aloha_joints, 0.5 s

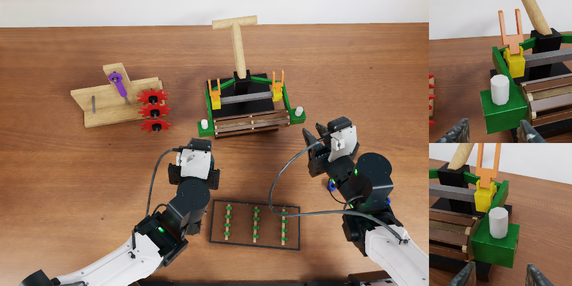R joints 6 69 16 37 -16 -3, 342 -162 158, 89 37 -25, 38 -93 -2, 29. L joints -44 70 20 34 -36 -8, 309 86 166, 97 -12 -23, -13 -99 -3, 28. Camera 25 41 881, 37 2 -93, 0 -100 -2
[-0.763, 1.227, 0.347, 0.591, -0.636, -0.136, 0.31, 0.102, 1.199, 0.287, 0.647, -0.274, -0.047, 0.31]

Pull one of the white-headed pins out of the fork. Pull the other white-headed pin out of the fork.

[-0.760, 1.227, 0.367, 0.591, -0.632, -0.137, 0.29, 0.109, 1.193, 0.307, 0.644, -0.275, -0.052, 0.31]
